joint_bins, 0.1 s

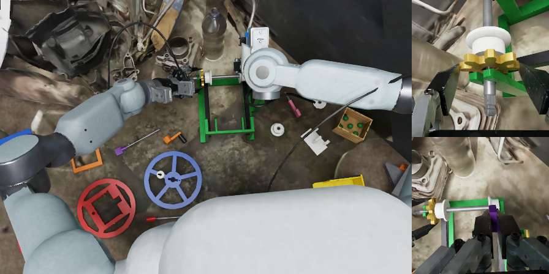R joints 4 51 -63 104 125 -10 68, 515 -106 289, 46 -1 -89, -4 -100 0, 7. L joints 17 -55 59 -63 -7 -16 13, 541 27 142, 37 -72 -59, -83 2 -56, 62. Camera 104 48 1194, 22 -2 -98, -9 -100 0

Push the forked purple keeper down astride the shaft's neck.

128 128 128 128 128 128 128 0 128 127 128 128 128 129 128 52
